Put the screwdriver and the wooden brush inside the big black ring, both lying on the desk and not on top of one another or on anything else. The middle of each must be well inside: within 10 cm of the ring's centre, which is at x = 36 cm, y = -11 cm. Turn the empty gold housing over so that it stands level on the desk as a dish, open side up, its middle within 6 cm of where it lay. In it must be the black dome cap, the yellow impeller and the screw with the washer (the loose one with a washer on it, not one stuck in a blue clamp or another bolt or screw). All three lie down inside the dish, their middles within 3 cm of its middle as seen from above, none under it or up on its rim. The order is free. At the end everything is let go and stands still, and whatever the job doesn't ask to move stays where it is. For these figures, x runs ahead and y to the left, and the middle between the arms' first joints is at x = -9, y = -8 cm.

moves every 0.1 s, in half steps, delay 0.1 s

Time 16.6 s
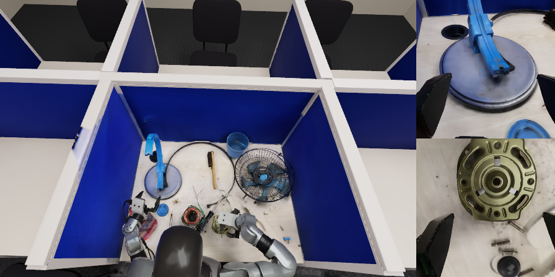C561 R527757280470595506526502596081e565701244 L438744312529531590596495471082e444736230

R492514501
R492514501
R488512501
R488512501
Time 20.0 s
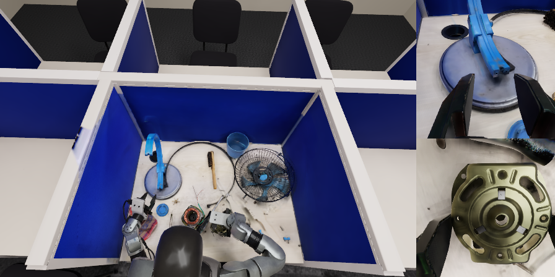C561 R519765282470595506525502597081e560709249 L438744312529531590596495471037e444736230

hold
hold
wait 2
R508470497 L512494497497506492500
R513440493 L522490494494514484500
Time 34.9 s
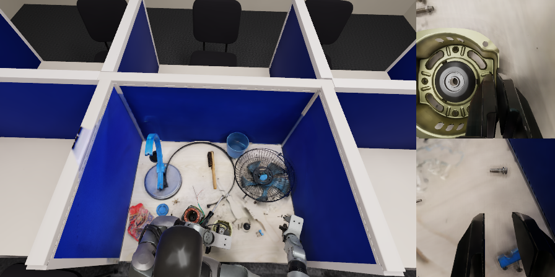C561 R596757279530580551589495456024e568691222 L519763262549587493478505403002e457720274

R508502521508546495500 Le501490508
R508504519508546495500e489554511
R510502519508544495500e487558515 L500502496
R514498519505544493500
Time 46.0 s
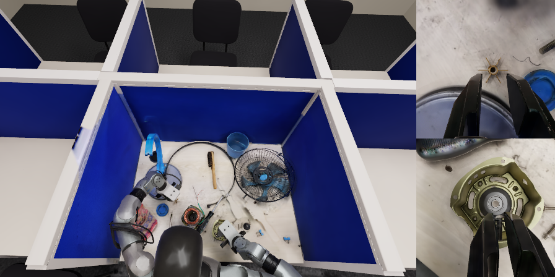C561 R522754272467586540578501563008e568695229 L463754308537588471442498418022e430697280

R495512509
R489522515
R491532515
R497532510
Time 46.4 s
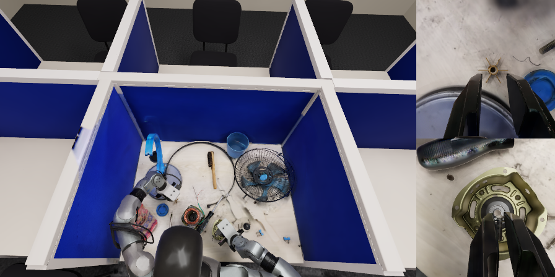C561 R520756274465585540577502563008e567698231 L463754308537588471442498418022e430697280

R501524506
R502522502
R504520500
R502518502
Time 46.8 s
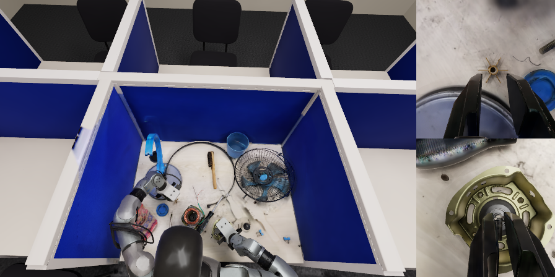C561 R520760275466586539578502563008e566702232 L463754308537588471442498418022e430697280

R500516504
R500516502
R500514502
R500510502
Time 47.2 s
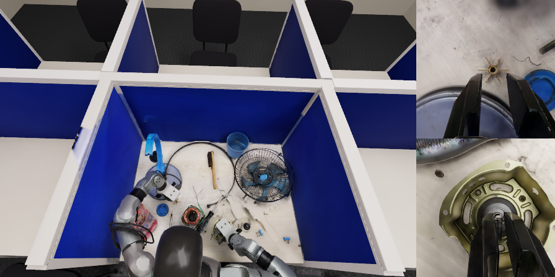C561 R520762275467586539578501563008e565704232 L463754308537588471442498418022e430697280

R498506500
hold
hold
hold
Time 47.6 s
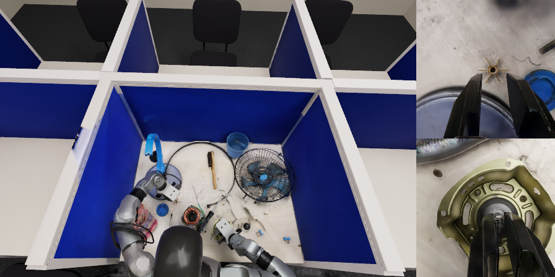C561 R520763275467586539578501563008e565704232 L463754308537588471442498418022e430697280

hold
hold
hold
R502500502500500500523
R500500502500500500523
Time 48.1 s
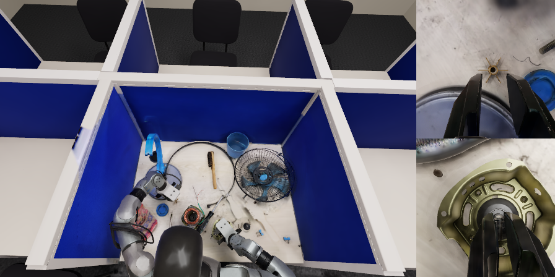C561 R520763275467586539578501563011e565705232 L463754308537588471442498418022e430697280

R500500502500500500517
hold
hold
hold
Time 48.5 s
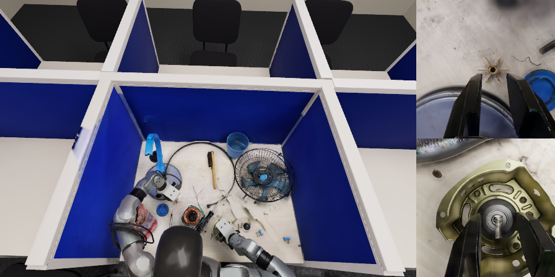C561 R520763275467586539577501563030e565704232 L463754308538588471442498418022e430697280

hold
R500466500
R502430500500498500500
R511430505500482502500
R523454512498468504500
R538480520498458502500
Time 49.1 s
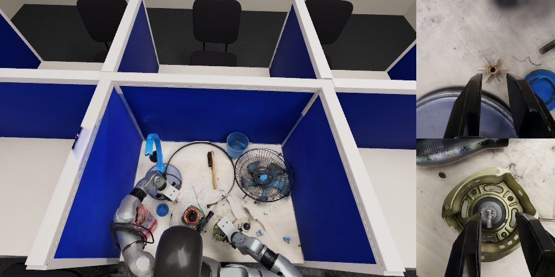C561 R522755275465586536573501568030e568697233 L463754308538588471442498418022e430697280

R547492530502456500500
R551498529502454498500
R552502523500454496500
R558504517499454494500
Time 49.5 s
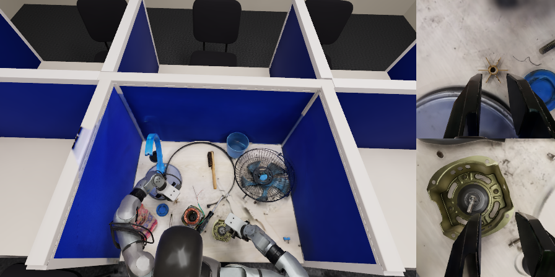C561 R529753279456586525553503584030e569690234 L463754308538588471442498418022e430697280

R561504510499454494500
R565504506501454492500
R565504506501454490500
R545504504501470494500
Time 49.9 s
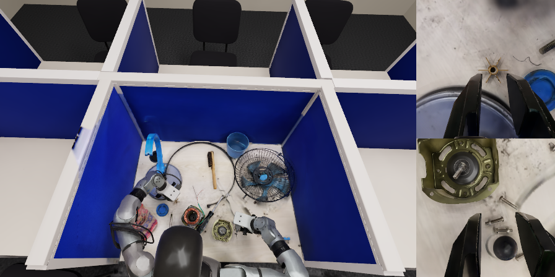C561 R539754280453587511528503596030e569689236 L463754308538588471442498418022e430697280

R540504500501474494500
R538502498501476494500
R540500502503476494500
R534500503502480496500
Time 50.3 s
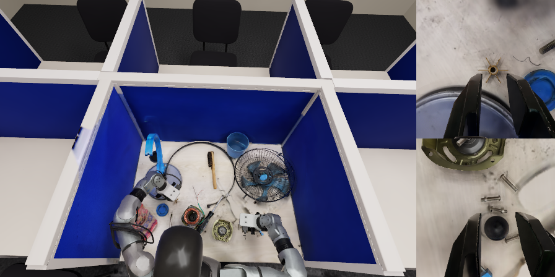C561 R545755280454589504511502599030e568691237 L463754308538588471442498418022e430697280

R528500501502484496500
R524498502502488496500
R522498502502490496500
R520498504502490498500
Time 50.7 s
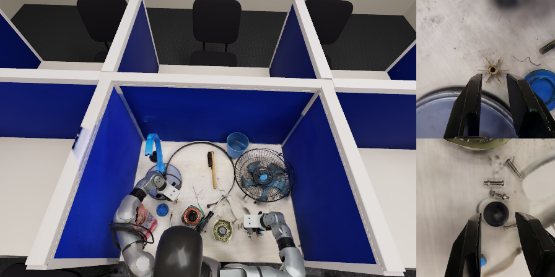C561 R549756279456590499502502600030e568693238 L463754308538588471442498418022e430697280

R520498504502490498500
R520498502502490496500
R516498502502494496500
R511496505
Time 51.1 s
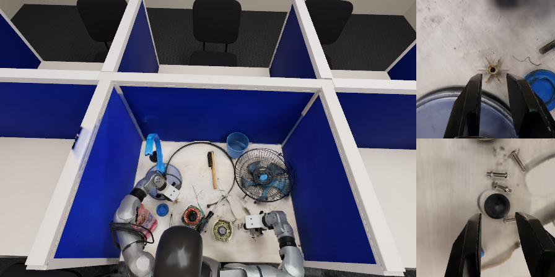C561 R551756279457590496495502600030e568694239 L463754308538588471442498418022e430697280

R505496506
R505496506
R505496506
R505496506
R503496506
R503496506
R503496506
R502496504
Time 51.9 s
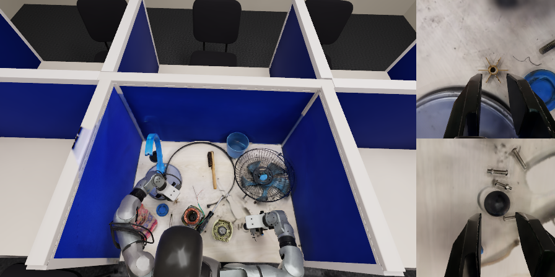C561 R552756279457590496494502600030e568694239 L463754308538588471442498418022e430697280

hold
hold
hold
hold
R496506500500490500518
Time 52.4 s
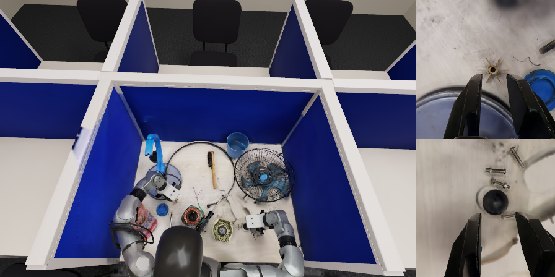C561 R552756280458591496494501600030e568694239 L463754308538588471442498418022e430697280

R492514499500482500518
R488528497500476500510
R487536491498476500500
R491534493498478500500
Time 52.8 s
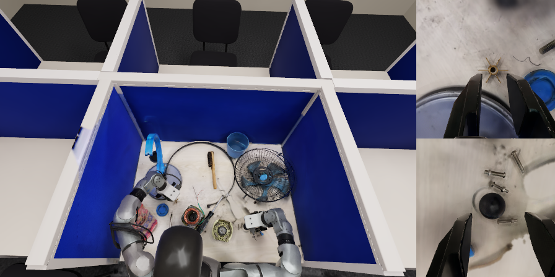C561 R551758281458591494485500599047e567697241 L463754308538588471442498418022e430697280

R495530492498486500500
R497528492498494500500
R497524492
R496520496
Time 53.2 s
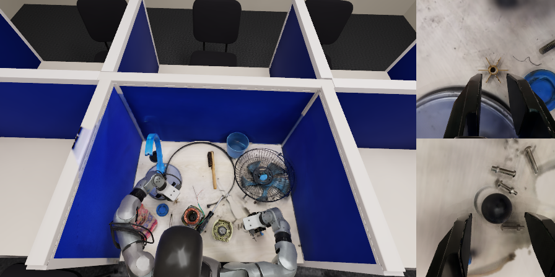C561 R551763280460591490477501597047e566701243 L463754308538588471442498418022e430697280

R496518496
R494518497
R494516497
R494512499
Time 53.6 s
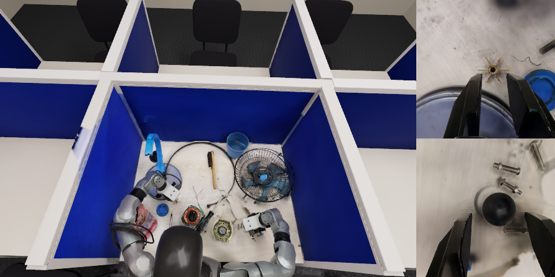C561 R551765280460591490477501597047e565702244 L463754308538588471442498418022e430697280

R496508498
R494506497
R494504497
R492504497
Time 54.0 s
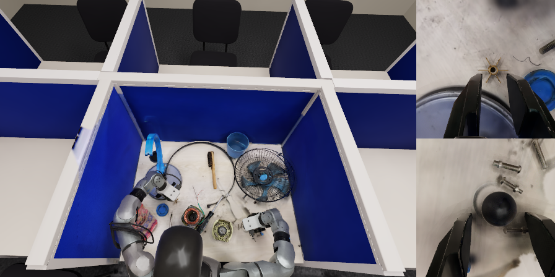C561 R551766280460591490478501597047e565703244 L463754308538588471442498418022e430697280

R492504497
R494502497
hold
hold
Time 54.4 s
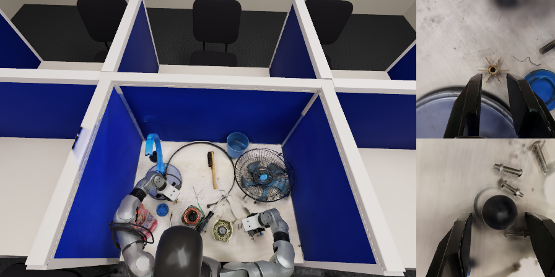C561 R550766279460591490477501597047e565703244 L463754308538588471442498418022e430697280

hold
hold
R500500500498500500460
R500500500498500500460
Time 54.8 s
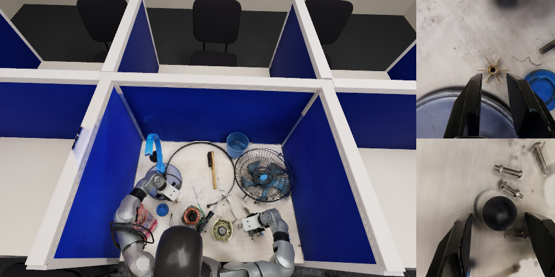C561 R550766280459591490477501597040e565703244 L463754308538588471442498418022e430697280

R500500500498500500467
R502500500500500500469
R500500500500500500469
R500500500500500500469
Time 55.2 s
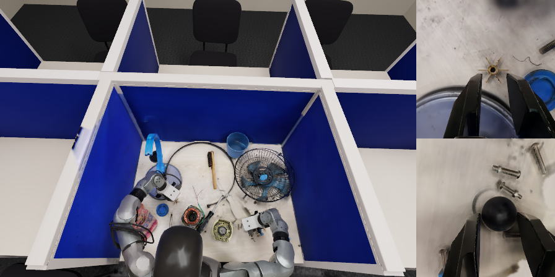C561 R550766280459591490477501597032e565703244 L463754308538588471442498418022e430697280

R501472490500506500490
R504444482500512500490
R467430489502524504490
R430432507505534506490
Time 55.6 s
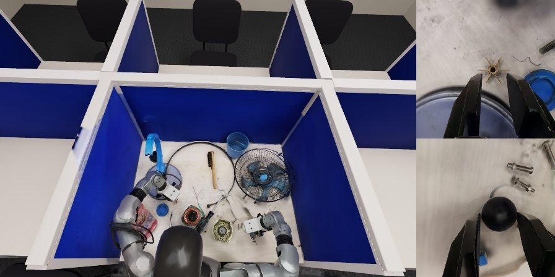C561 R552762276461591489482504598032e567698241 L463754308538588471442498418022e430697280

R407454511505536506490
R404474509504534504490
R422490507504528502490
R436494500502526500490
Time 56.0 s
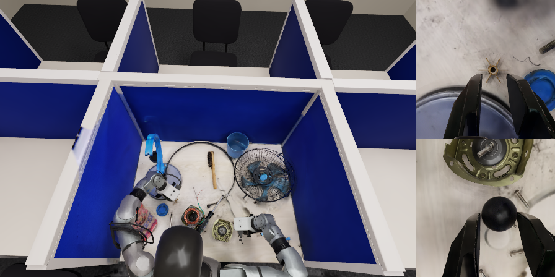C561 R538755277457590499502502600032e569690237 L463754308538588471442498418022e430697280

R443496497502526498490
R445496493502522500490
R455498492502518498490
R467500491500514498490
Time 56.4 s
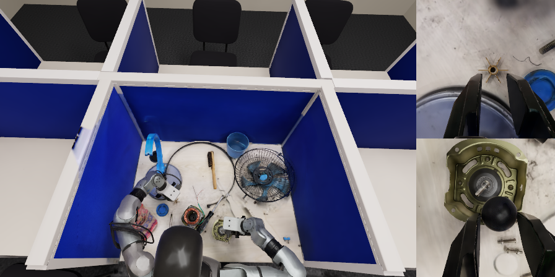C561 R528754276458590506517501599032e568692238 L463754308538588471442498418022e430697280

R473500493500512498490
R479500494500510500490e496524500
R482500496502506500490
R484498500504506498490
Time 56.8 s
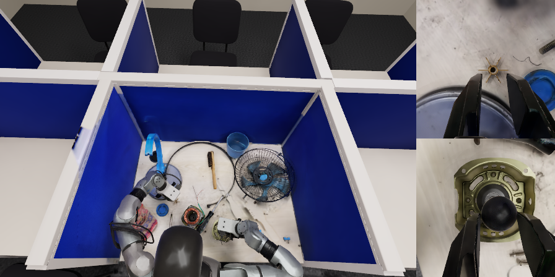C561 R523754274458591507524503597032e568696239 L463754308538588471442498418022e430697280

R486496501504506498490
R484496500504506500490
R488498497
R490498501
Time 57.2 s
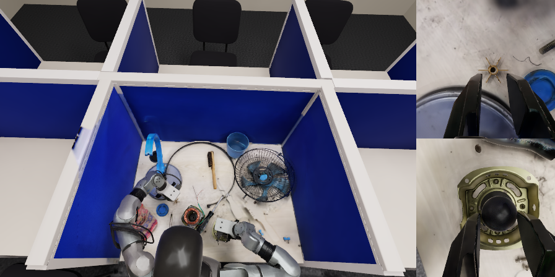C561 R521755274460591509528503596032e567699239 L463754308538588471442498418022e430697280

R494496505
R494496503
R496498500
R496498502
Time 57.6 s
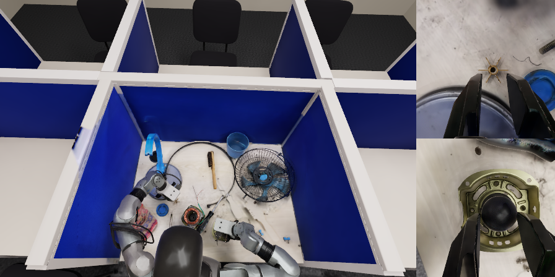C561 R520754274460591510529502596032e567699240 L463754308538588471442498418022e430697280

R496498502
hold
hold
hold
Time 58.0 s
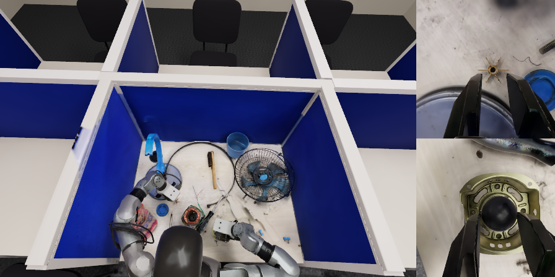C561 R519754274459591510528502596032e567700240 L463754308538588471442498418022e430697280

hold
R490512505
R483524508
R485530509
R493528507
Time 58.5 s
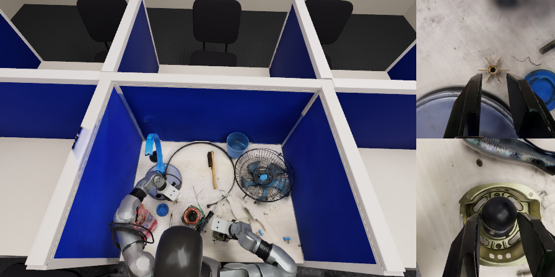C561 R516756275458590511528502596032e565702241 L463754308538588471442498418022e430697280

R496520504
R500518502
R504518502
R502518502
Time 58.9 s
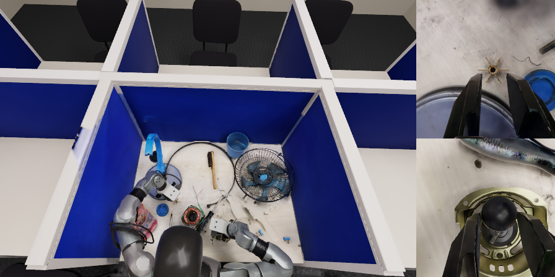C561 R515759275459591510528502596032e564705243 L463754308538588471442498418022e430697280

R500518502
R500518500
R502516500
R502510500
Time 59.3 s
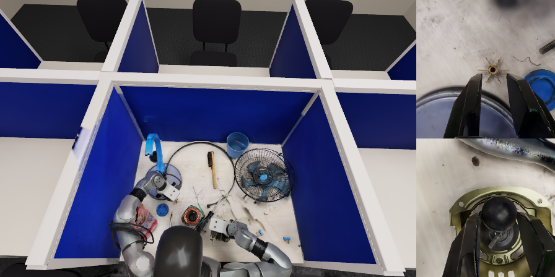C561 R515762275459591510528502596032e564706243 L463754308538588471442498418022e430697280

R502506500
hold
hold
hold
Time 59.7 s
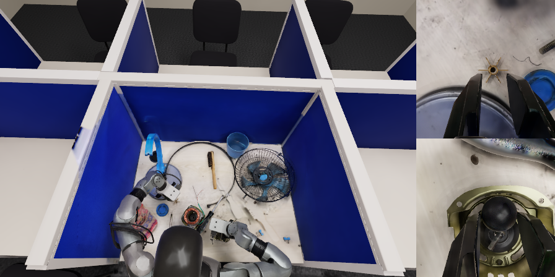C561 R515763276459591510528502596032e563706243 L463754308538588471442498418022e430697280

R500502498500500498514
R500500498500500498508
R502500498500500498506
hold
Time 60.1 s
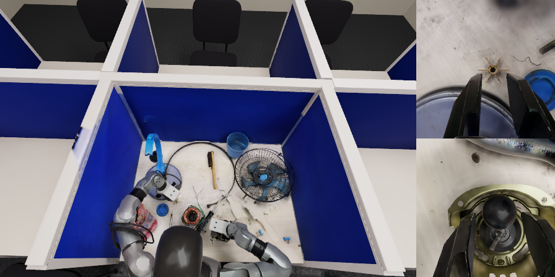C561 R516763275460591510528502596040e563707243 L463754308538588471442498418022e430697280

hold
hold
R500464502
R500428502
R495432513500484504500
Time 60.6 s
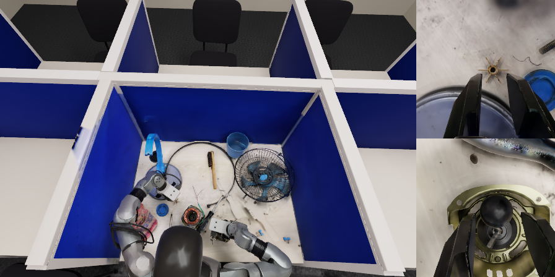C561 R516760276461591512528500596040e564706243 L463754308538588471442498418022e430697280

R490460521499468506500
R489488531499458508500
R491504533499456508500
R495508531501454506500
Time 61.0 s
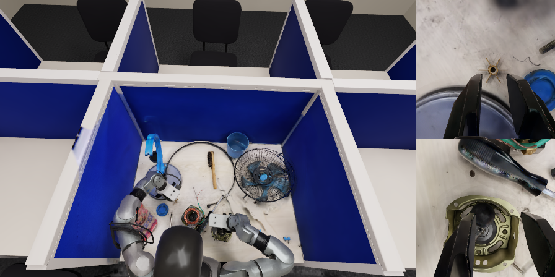C561 R514753280455589504510500600040e564701248 L463754308538588471442498418023e430697280

R495508533501454506500
R493506529503452506500
R493504529503454506500
R495502527503454508500
